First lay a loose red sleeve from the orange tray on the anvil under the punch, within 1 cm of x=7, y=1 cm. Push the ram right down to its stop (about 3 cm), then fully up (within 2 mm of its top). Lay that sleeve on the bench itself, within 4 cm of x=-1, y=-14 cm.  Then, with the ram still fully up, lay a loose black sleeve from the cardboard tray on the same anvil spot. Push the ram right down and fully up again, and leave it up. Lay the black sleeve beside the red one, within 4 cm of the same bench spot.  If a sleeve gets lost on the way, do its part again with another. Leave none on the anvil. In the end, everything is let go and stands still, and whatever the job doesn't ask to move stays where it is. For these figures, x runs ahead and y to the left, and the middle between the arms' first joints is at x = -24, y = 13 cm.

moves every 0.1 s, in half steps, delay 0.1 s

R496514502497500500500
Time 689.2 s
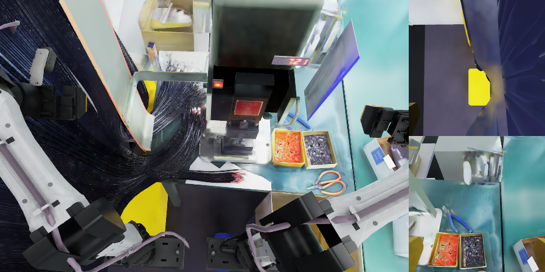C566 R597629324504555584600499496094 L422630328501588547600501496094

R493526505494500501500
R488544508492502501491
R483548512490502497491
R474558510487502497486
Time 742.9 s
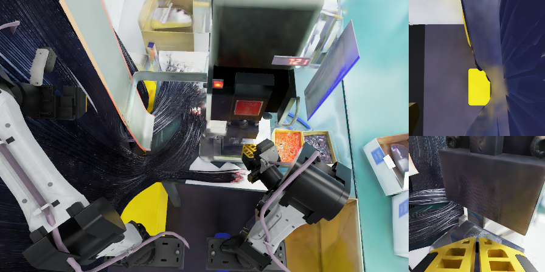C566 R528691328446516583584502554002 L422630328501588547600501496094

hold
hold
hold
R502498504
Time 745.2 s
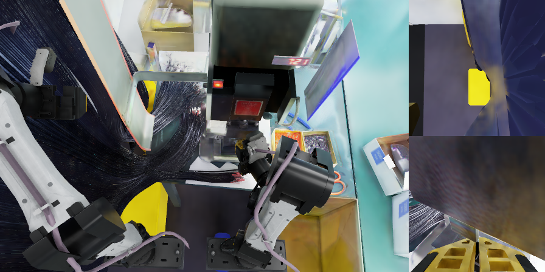C566 R525696335459528587591502542001 L422630328501588547600501496094

hold
hold
hold
R502498501500502500514
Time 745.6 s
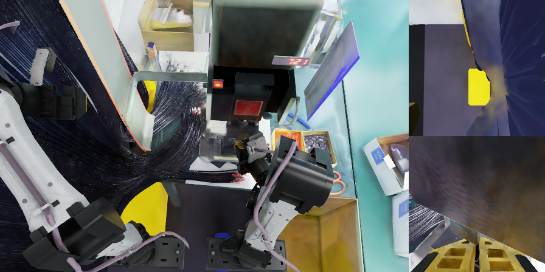C566 R525696336459528587591502542001 L422630328501588547600501496094

R502500501500502500507
R500498500501500498516
R497498498503498500511
R497494495504494501507
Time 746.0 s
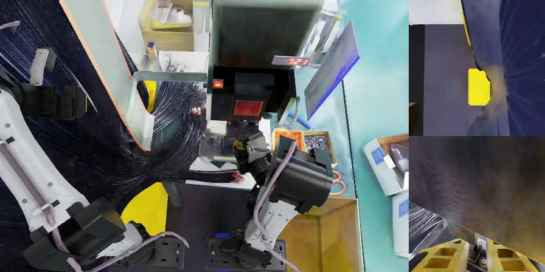C566 R525696336460528587591502541017 L422630328501588547600501496094

R496494489503490502500
R495490478506482505500
R497482472511476506500
R499476466516474502500
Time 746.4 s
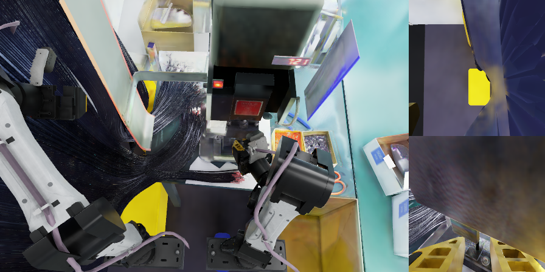C566 R526696335457526586590503544020 L422630328501588547600501496094

R500472462518472499500
R505474468515480494500
R510476475512488489500
R513478487502502484500
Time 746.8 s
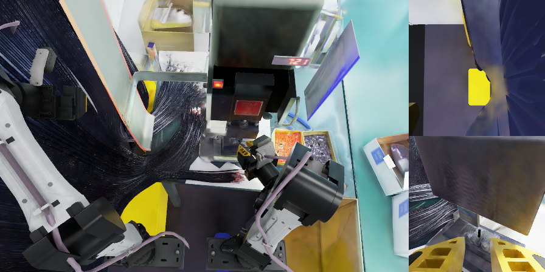C566 R528693330451523584587505550020 L422630328501588547600501496094

R515482494495512481500
R517484498487524477500
R520488498481532479500
R518486494479538481511
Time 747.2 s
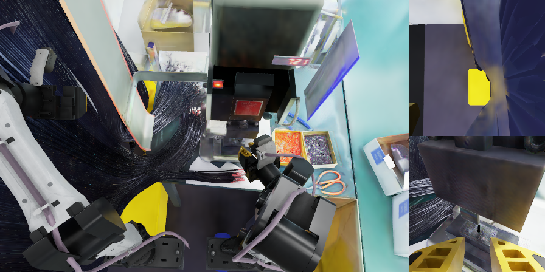C566 R529691328457532584590504544020 L422630328501588547600501496094

R521484493480546484511
R521478499486552492523
R525474504492558497518
R527478504495562503529
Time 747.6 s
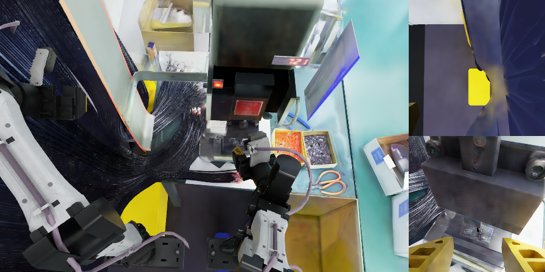C566 R528686327475542587596499528044 L422630328501588547600501496094

R530480501499564507521
R529478502505562507528
R527478501509556505519
R522492497503540502515
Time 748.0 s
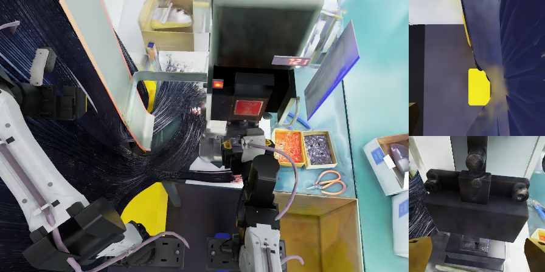C566 R526680329495539592600499506083 L422630328501588547600501496094

R520502498500528500507
R510506497498514499500
R500504500500504500500
R494502501
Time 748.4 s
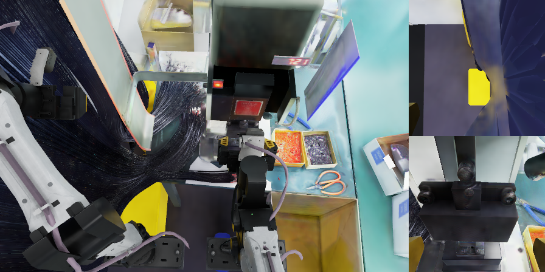C566 R527678328505537593600499495093 L422630328501588547600501496094

R493504499500498500500
R497504500
R500504500
R500504500
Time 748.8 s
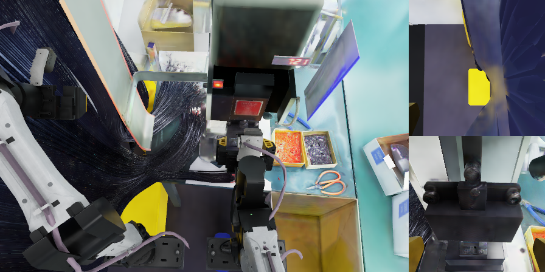C566 R526678328504537593600499495093 L422630328501588547600501496094

R500504500
R502504501
R503506500
R501506498
R501506498
R501506498
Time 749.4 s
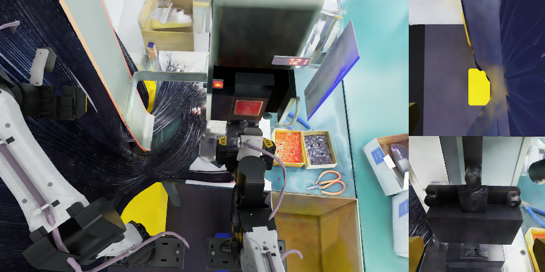C566 R526678329504536593600500495093 L422630328501588547600501496094

hold
hold
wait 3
R501500508
R499500517503500500500
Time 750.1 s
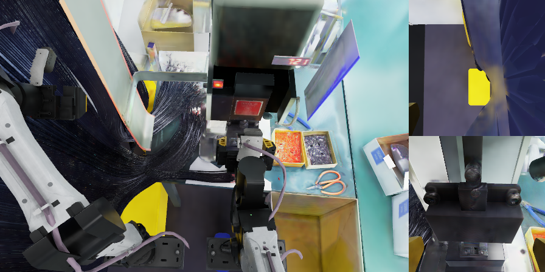C566 R526678329504536593600500495093 L422630328501588547600501496094

R497502523
R497504523503500500500
R498502522504500498500
R499500520
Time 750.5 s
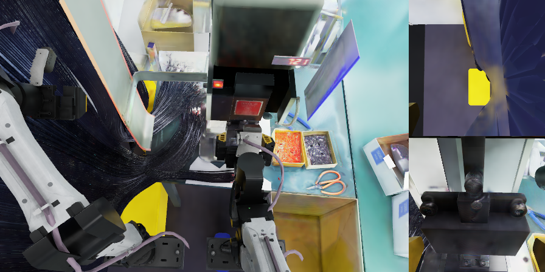C566 R526678332505534594600500495093 L422630328501588547600501496094

R500502513501500498495
R498498512503498500495
R499496507503498500490
R498498503501498498490
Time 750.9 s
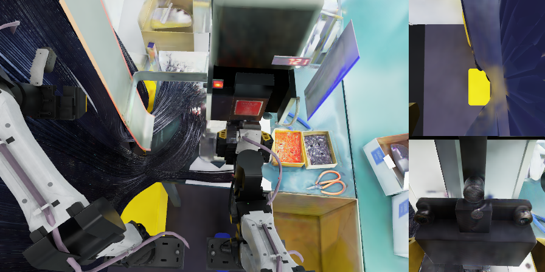C566 R526679334504532594600500495088 L422630328501588547600501496094

R499500502500500497490
R499500502498500499495
R502500501500500497495
R502516497494500498495
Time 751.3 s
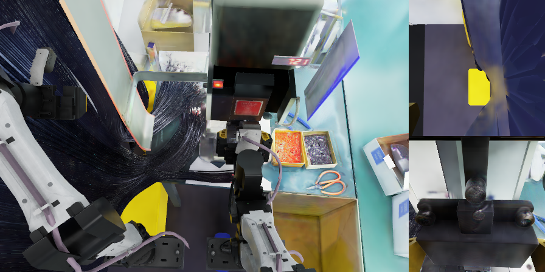C566 R526679335504532595600500496086 L422630328501588547600501496094

R502536491487500497505
R500552484480500497500
R500568477474498497500
R503578474470500496500
R502588468465500495500
R501590467465498495500
